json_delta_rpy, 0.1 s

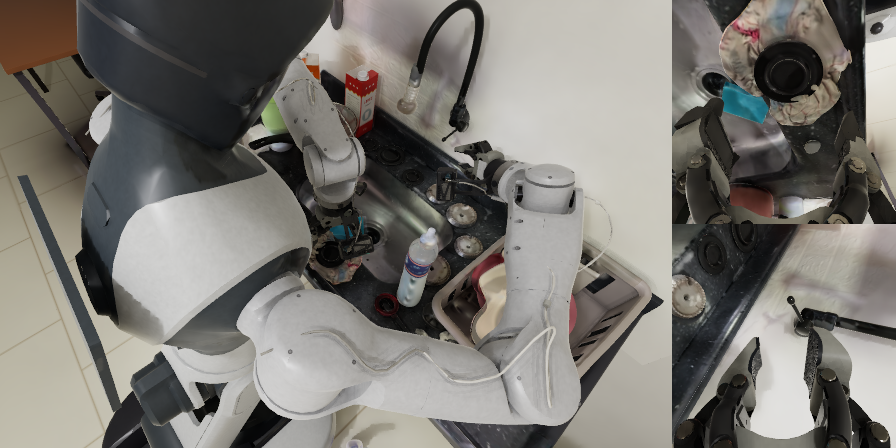R 567 -79 221, 34 84 -42, 16 39 91, 38. L 245 7 88, 0 0 -100, -94 34 0, 86. Camera -55 -353 777, 39 45 -81, 77 -64 1

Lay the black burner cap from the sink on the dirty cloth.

{"left": {"position": {"x": 0.0, "y": -0.1, "z": -0.7}}}
